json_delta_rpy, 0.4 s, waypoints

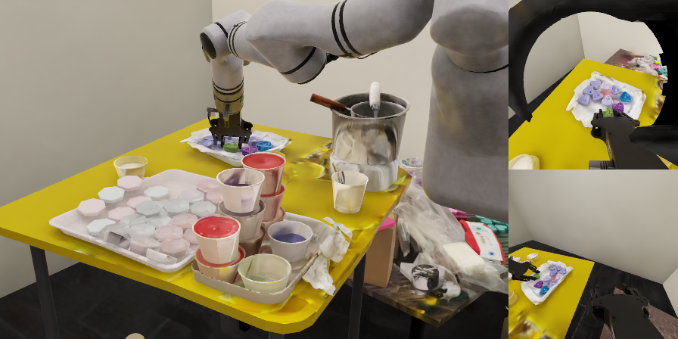R 528 -429 154, 78 29 -55, 36 -93 2, 62. L 538 -72 44, 36 -49 -79, -86 -50 -8, 34. Camera -139 820 462, 52 -75 -40, -82 -57 0

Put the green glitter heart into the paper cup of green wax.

{"left": {"position": {"x": 2.3, "y": 3.2, "z": 23.0}, "rotation": {"roll": 0.3, "pitch": -0.6, "yaw": -0.2}, "grip": 0.00}}
